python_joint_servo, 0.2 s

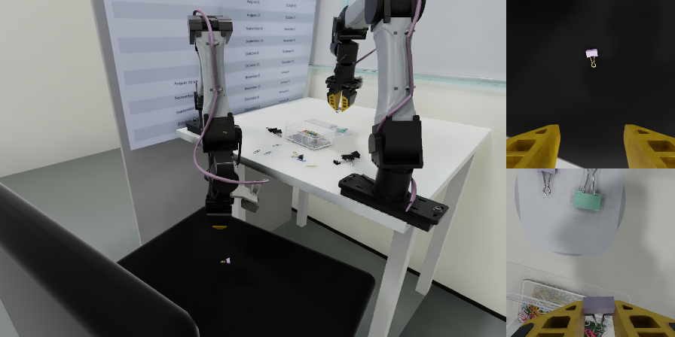R joints 47 117 97 -64 2 38, 284 -9 102, 9 6 -99, 16 -99 -5, 18. L joints -121 133 61 -19 2 -79, -174 29 -126, -2 3 -100, -67 -74 -1, 44. Camera -556 -500 330, 62 66 -43, 73 -69 0
right.servo_j([0.825, 2.035, 1.687, -1.114, 0.026, 0.659])
right.gripper.move(0.018)
left.servo_j([-2.108, 2.314, 1.067, -0.335, 0.033, -1.374])
left.gripper.move(0.044)

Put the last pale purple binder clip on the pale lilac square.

right.servo_j([0.807, 2.132, 1.771, -1.095, 0.017, 0.721])
right.gripper.move(0.000)
left.servo_j([-2.104, 2.404, 1.089, -0.260, 0.009, -1.447])
